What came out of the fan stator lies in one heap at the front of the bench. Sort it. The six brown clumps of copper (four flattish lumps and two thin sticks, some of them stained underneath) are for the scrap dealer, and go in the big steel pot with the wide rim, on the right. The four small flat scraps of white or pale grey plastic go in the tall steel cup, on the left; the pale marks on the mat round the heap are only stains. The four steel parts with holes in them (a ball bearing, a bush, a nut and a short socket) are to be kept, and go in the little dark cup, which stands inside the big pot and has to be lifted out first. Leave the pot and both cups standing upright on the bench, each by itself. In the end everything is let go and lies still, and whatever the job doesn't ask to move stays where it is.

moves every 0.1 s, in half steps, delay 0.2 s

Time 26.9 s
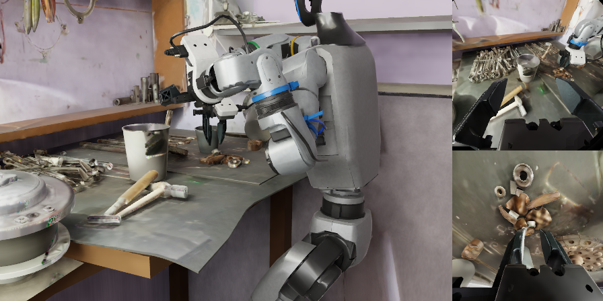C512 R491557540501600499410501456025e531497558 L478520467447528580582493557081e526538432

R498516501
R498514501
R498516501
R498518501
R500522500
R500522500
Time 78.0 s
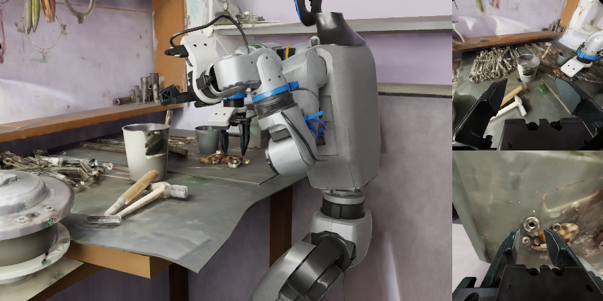C512 R503560524501600499409501540040e526502551 L478520467447528580582493557081e526538432

R498500504
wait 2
R498506501
R498514504
R497522502
R498524501
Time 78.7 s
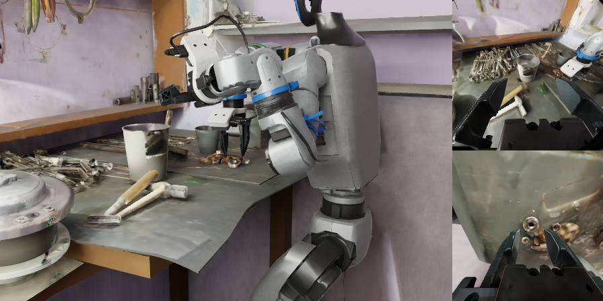C512 R503561525501600500409501541040e526503551 L478520467447528580582493557081e526538432

R497524500
R500524500
R499518498e498494497
R500510500e498488497
R505504497
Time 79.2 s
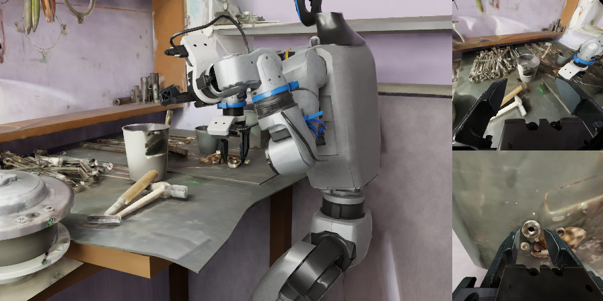C512 R502566525499600501408499540040e526505551 L478520467447528580582493557081e526538432

R503504500
hold
R500500503500502500494
R500500500500502500494
R500500500500502500488
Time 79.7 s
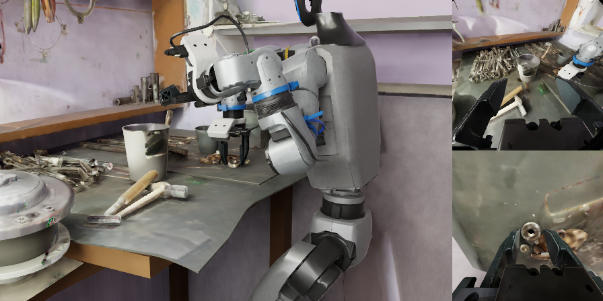C512 R503566525500600500408500540039e526504550 L478520467447528580582493557081e526538432

R500500500500502500488
R500500497499500498488
R500500497499500498488
R500500497499500498494
R500500500500500500494
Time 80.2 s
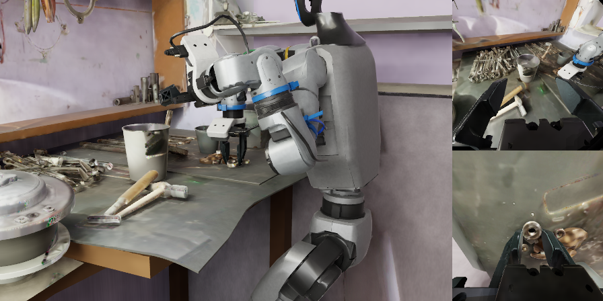C512 R503566525501600500409500541029e526504550 L478520467447528580582493557081e526538432

R500476500500500500494
R500450500500500500504
R493426517
R489420532
R478426552
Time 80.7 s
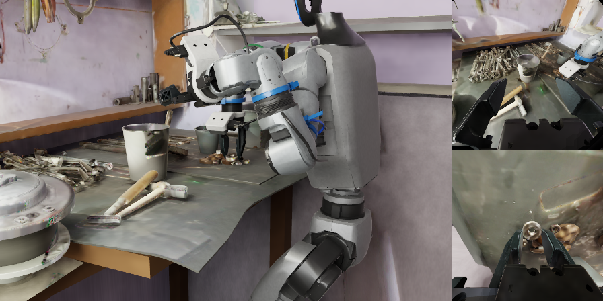C512 R502559526500600500409500542029e527498551 L478520467447528580582493557081e526538432

R473438563
R474452560
R476464553
R486480532
R489490520
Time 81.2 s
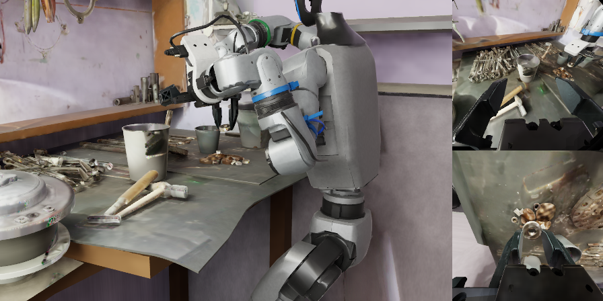C512 R497545536502600499409502541029e531486553 L478520467447528580582493557081e526538432

R495496511
R494496509
R496496508
R496496508
R497496507
R498496504
